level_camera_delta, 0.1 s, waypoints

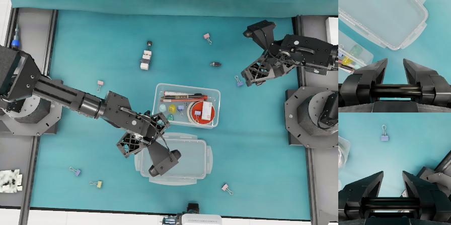R 279 844 315, 0 100 -1, 92 0 38, 36. L -76 871 135, -3 100 1, -80 -2 -60, 31. Camera 969, 0 97 24, 100 0 0

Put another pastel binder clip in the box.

R499500500500500501501 L459497464500485498501
